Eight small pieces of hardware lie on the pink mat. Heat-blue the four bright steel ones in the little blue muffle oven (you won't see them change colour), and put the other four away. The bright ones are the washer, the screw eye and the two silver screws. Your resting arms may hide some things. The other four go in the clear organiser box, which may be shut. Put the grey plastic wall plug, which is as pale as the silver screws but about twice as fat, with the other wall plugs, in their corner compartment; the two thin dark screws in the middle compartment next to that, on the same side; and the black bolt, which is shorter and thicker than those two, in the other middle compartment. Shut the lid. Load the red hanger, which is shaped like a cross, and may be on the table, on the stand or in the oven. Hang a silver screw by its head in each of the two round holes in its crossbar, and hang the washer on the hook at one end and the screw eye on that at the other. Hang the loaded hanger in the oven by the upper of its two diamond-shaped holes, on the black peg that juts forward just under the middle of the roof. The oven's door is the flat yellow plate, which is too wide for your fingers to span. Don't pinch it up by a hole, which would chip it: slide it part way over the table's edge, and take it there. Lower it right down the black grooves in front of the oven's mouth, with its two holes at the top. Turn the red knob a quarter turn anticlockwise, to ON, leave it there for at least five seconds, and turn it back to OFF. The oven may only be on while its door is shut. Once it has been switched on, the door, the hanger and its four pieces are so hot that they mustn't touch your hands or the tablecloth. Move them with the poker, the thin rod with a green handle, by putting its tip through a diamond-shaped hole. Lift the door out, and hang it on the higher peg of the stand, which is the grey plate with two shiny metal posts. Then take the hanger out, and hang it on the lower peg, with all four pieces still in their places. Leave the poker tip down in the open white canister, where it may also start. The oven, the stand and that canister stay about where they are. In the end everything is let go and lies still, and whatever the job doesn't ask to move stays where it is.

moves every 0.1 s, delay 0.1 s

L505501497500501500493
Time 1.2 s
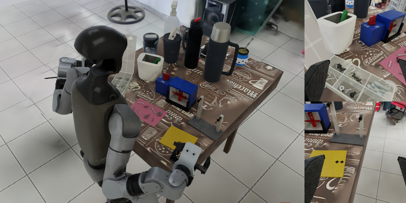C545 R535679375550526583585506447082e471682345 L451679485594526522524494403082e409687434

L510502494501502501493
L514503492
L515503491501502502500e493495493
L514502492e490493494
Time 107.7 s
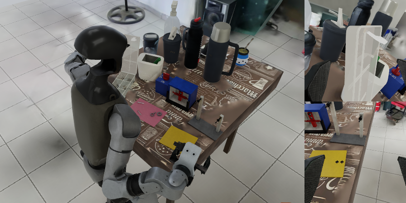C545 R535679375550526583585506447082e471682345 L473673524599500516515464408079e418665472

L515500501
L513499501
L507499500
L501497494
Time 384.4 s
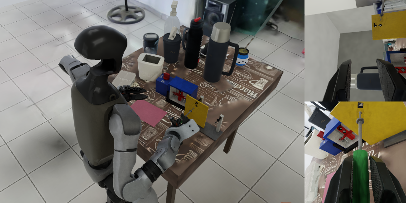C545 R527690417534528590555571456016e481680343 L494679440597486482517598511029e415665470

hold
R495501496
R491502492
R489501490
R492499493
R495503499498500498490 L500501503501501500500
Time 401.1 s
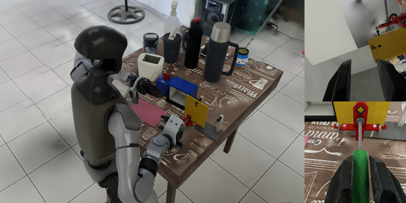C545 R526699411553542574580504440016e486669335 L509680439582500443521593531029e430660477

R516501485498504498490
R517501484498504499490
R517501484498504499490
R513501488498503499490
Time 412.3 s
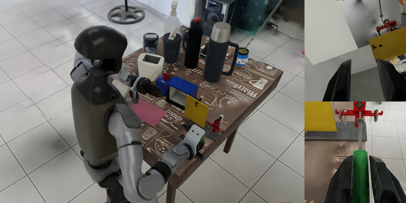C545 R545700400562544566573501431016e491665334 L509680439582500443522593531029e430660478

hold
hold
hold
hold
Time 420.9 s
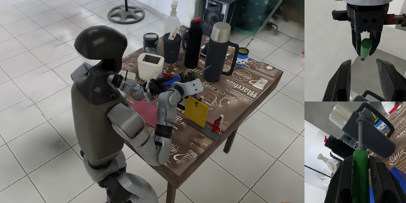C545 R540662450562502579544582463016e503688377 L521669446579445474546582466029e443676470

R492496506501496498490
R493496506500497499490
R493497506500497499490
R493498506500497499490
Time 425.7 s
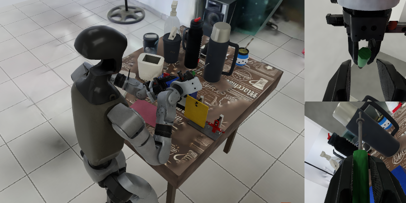C545 R539661452559501581547581465016e503688378 L525666444578444472546582465029e447676470

L509495501
L509495500
L508496500
L505499501500499500470
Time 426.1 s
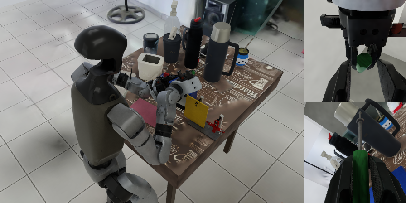C545 R538660452559500581547581465016e503688378 L528664443578444472546582465029e449676469

L502500502500499500470
L502501501500500501484
L502501501501499501484
L502501502501499501484
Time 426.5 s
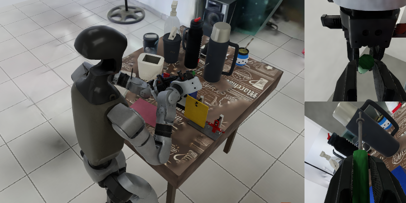C545 R539661452559501580547581465016e503688378 L528663443578444473547581465016e450676469

L502501502
L501501501
R499500500500500500514 L501501501
R499500500500500500514 L501501501
R500500500500500500511 L502501501
R501502500 L501500502
R501502499
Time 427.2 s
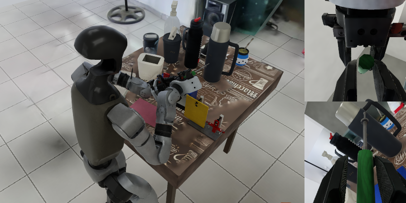C545 R538660452558499581548581466029e503688378 L529664443579444473546582466016e450676469

R501503499
R501503499
R499503496
R498503494
R496503492
R497503492
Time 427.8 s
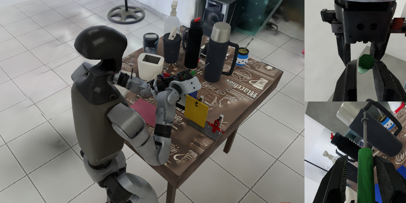C545 R537660451558499581548581467029e502688377 L529664444578444473546582466016e450676469

R497504492
R497504493
R498504493
R498505494
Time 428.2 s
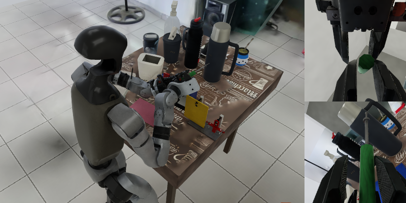C545 R536659449558498581548581467029e502689375 L529664444579445473546582466016e450676469

R499506494498501501500
R499506494498501502500
R499506493498501501500
R499506493498502502500
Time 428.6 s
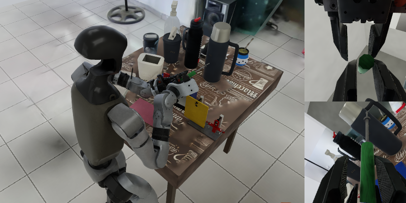C545 R535659448558498582549581468029e501689374 L529664444579445473546582466016e450676469

R499506493497502501500
R499505493498502501500
R499506493
R499506494498502501500
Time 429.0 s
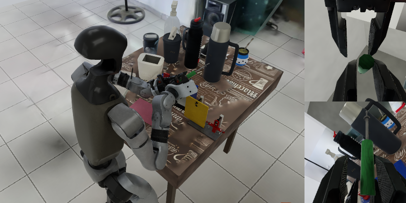C545 R533659446558498582548581468029e500689373 L529664444579445473546582466016e450676469

R500505495498502501500
R502505496497502501500
R503506497497502501500
R503506498498501501500
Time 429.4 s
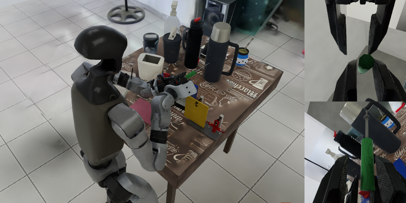C545 R533659445558498581548581467029e500689372 L529664444579445473546582466016e450676469

R502506498
R503506498
R504507497498502502500
R504507497497502502500
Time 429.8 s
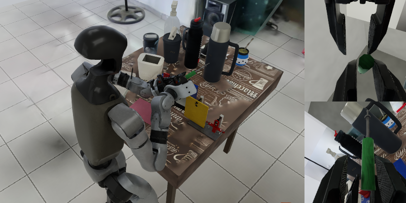C545 R532659445557498582549581468029e500689372 L529664444579445473546582466016e450676469

R504507497497502502500
R504506497498502502500
R503505497498502501500
R503505497498502501500
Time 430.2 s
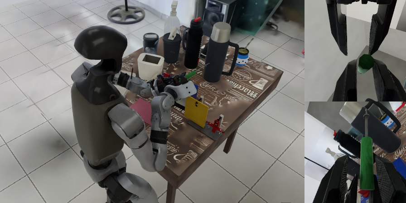C545 R532659445557499582549581467029e500689372 L529664444579445473546582466016e450676469

R504505497498502501500
R503505498498502501500
R503505498498502501500
R503505498498502501500
R503505498498502501500
R503505498498502501500
R503505498
R502504498
R502503499
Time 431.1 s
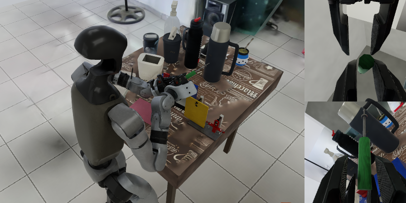C545 R533660445558500581548581466029e500689372 L529664444579445473546582466016e450676469

R502502499
R501502499
R501501499
R501501499
R501501499 L495503502
L490506504
L487509504
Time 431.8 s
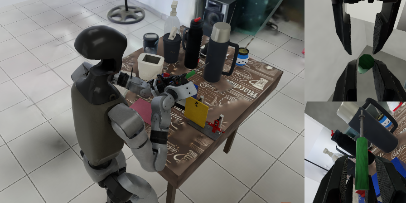C545 R533660445558500581547581466029e500689372 L528664445579445474546582466016e449676469

L487510503
L488507505501498503490
L489504509502494506490
L490501511503491507490
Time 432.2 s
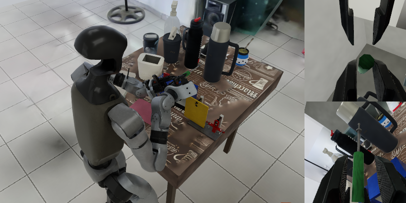C545 R533660445559500581547581465029e500689372 L524667447580446475545583468016e445676471

L495498508501494505490
L496498508501494505490
L495499511501492506490
L492499515501490507490
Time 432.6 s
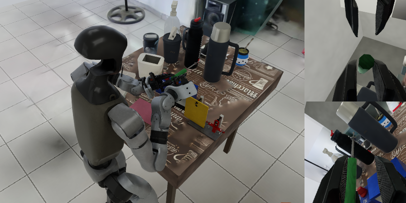C545 R533660445559500581547581465029e500689372 L521666451586453480542587474016e439674472

L493498513501491506490
L494498513501491506490
L493499513500491507490
L492499515500490508490
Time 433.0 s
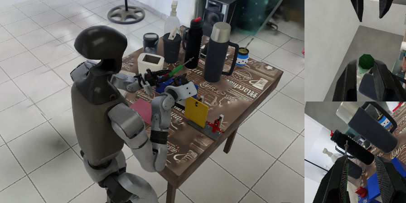C545 R533660445559500581547581465029e500689372 L519666456591460490538590480016e434672473

L493499513500491507490
L493498513500491507490
L493499514499491507490
L492499516499490507490
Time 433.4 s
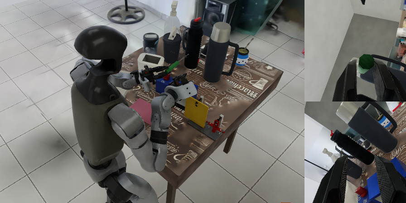C545 R533660445559500581547581465029e500689372 L516665461595467500532593484016e429669474

L493499514499491507490
L493499514499491507490
L492500514498490507490
L491500516497490507490e491499498
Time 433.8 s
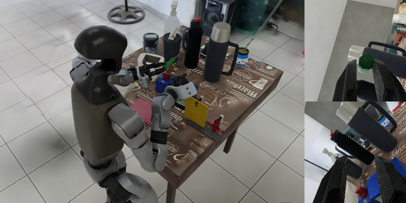C545 R533660445559500581547581465029e500689372 L514664465596474510527595486016e427667474

L492500515498491507490
L492498515498491506490
L492497515498490507490
L491499516496489507490
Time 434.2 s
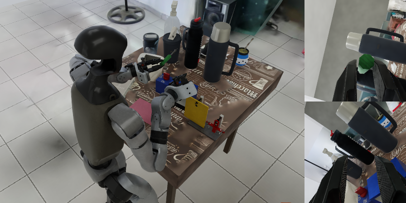C545 R533660445559500581547581465029e500689372 L511663471596483523520597485016e424665474

L492500514497491507490
L492499515496491506490
L492499516496491506490
L491498517495490506490
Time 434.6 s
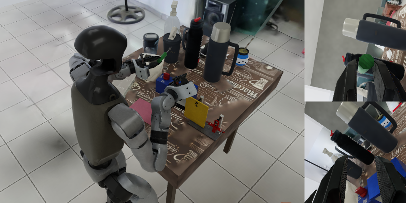C545 R533660445559500581547581465029e500689372 L509663476594492534514597482016e424664474

L493499514496491506490
L492499515495491506490
L492499516494490506490
L491499517492490506490e508522493
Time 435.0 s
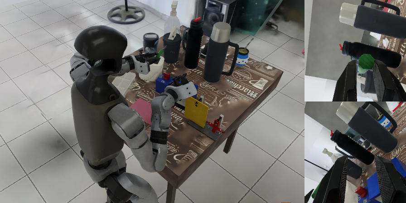C545 R533660445559500581547581465029e500689372 L506662481590502544510597477016e425664475

L492497512494492504490e508524492
L490490514496491502490
L490490516496491503490
L490493516492490503490
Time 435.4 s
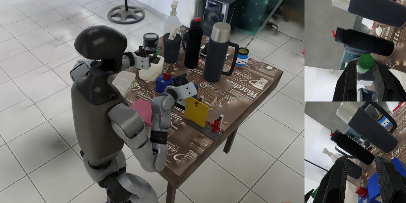C545 R533660445559500581547581465029e500689372 L504662485585512551506594468016e429670473

L492497511494493503490
L492498511493493503490
L492499512491493504490
L491498514489492503490
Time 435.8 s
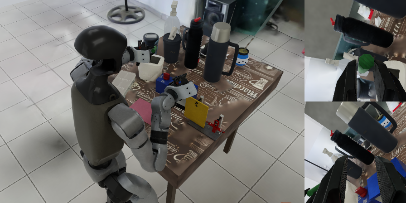C545 R533660445559500581547581465029e500689372 L502660489580520557506591460016e433667475

L491501516486491504490e509492504
L490501519485491504490
L491497519487491502490
L491497518486492501490
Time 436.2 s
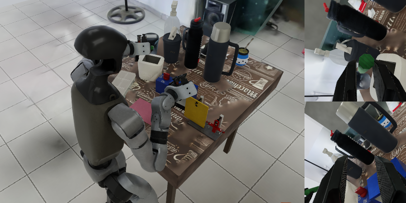C545 R533660445559500581547581465029e500689372 L500659493574534558505584445016e436664477

L491496519485491500490
L492496516487492500490
L492496517486493499490
L493497517484494499490
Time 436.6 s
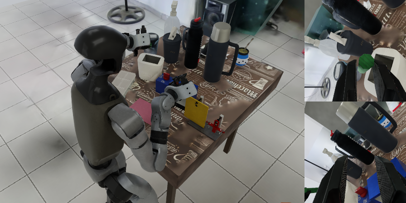C545 R533660445559500581547581465029e500689372 L498658498570544556509572432016e439662478

L494498514487496499490
L495499513485497499490
L494498515482497498490e497488503
L494497516478498497490e496487503
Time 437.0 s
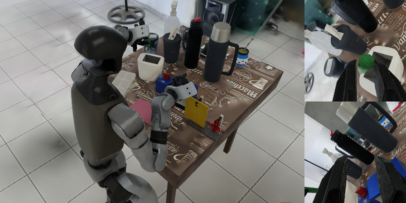C545 R533660445559500581547581465029e500689372 L497656502569552550514559420016e440660478

L494498515477500496490
L495498514478502494490
L495497514479502493490
L496496513479504492490
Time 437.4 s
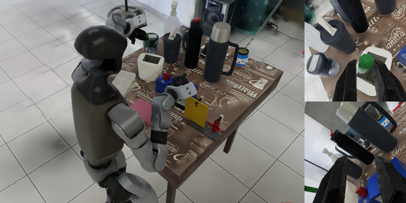C545 R533660445559500581547581465029e500689372 L495655507573559535517534408016e439657479

L496496512479505492490e495488502
L497498510482506492490e493488502
L498498507483507493490
L500501505487506494490
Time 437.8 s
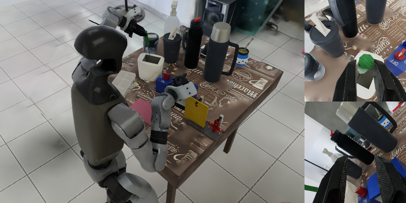C545 R533660445559500581547581465029e500689372 L494653511580557517514510401016e438654480

L498504505489505495490
L498512503494503497490
L499517502497502499490
L500517501e489506498
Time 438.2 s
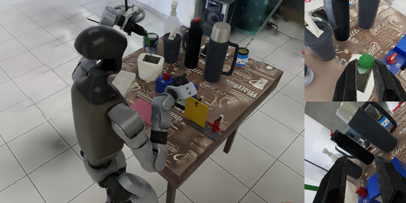C545 R533660445559500581547581465029e500689372 L494655512584553507510497400016e438654480

L500513501e488503499
L501512498
L502512498
L501510499
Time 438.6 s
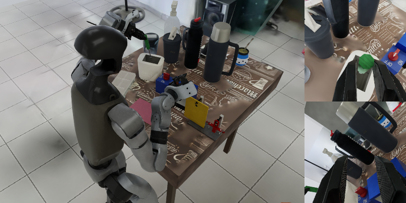C545 R533660445559500581547581465029e500689372 L494660513584553506509497400016e435656479

L500510500
L500509500
L499509500
L500508500
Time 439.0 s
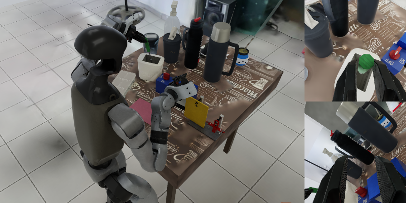C545 R533660445559500581547581465029e500689372 L494662512584553506509497400016e435658479

L500507500
L500506500
L499507500e494500499
L499507500e494500499
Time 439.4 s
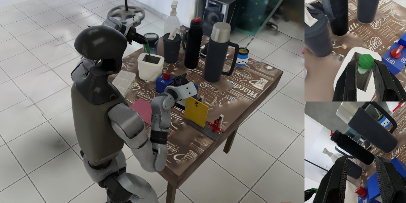C545 R533660445559500581547581465029e500689372 L494665512585553506509497400016e435660478

L499507499
L500506500
L500507500
L500507500
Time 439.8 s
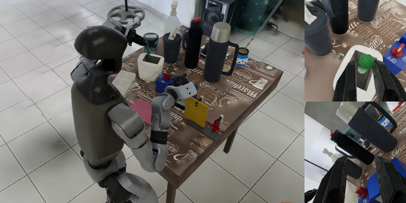C545 R533660445559500581547581465029e500689372 L494667512585553506509497400016e433661478

L499507500
L499506500
L499506500
L500505500
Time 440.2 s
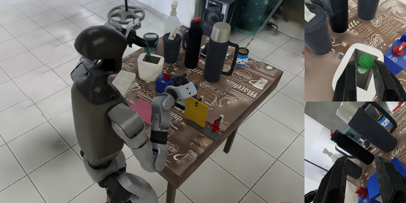C545 R533660445559500581547581465029e500689372 L494669512584553506509497400016e433662478

L500503500
hold
L499502500
L499502500
L499502500
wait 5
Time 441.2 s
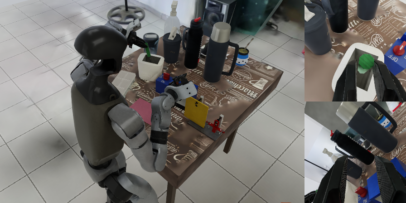C545 R533660445559500581547581465029e500689372 L494670512584553506509497400016e433663477

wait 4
L500502500
L500504500
L501504500
L502504500
L503504500
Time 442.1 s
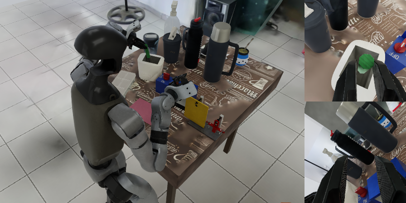C545 R533660445559500581547581465029e500689372 L494671512584554506509497400016e433663477

L502505500
L502505501
L502505501
L502504501
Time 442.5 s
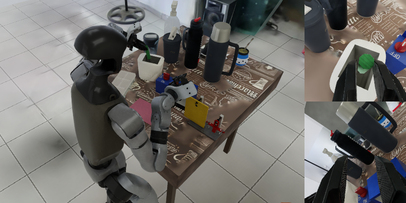C545 R533660445559500581547581465029e500689372 L495673512584554506508497400016e433664477

L501505501
L501505501
L502505500
L502505500
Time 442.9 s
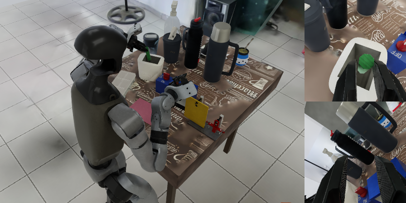C545 R533660445559500581547581465029e500689372 L495675512584554506508497400016e433665476

L502505501
L502504501
L502504501
L502505500
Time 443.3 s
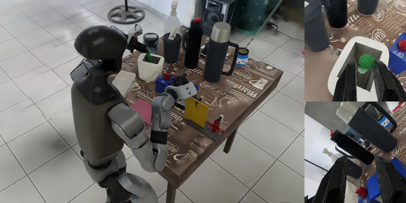C545 R533660445559500581547581465029e500689372 L495677513584554506508497400016e433666476

L502505500
L502505500
L502505501
L502506501
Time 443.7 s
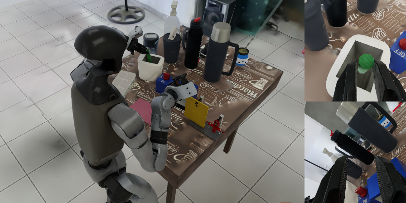C545 R533660445559500581547581465029e500689371 L496679512584554506508497400016e433667476

L502506501
L501505500
L501504500
L501505499
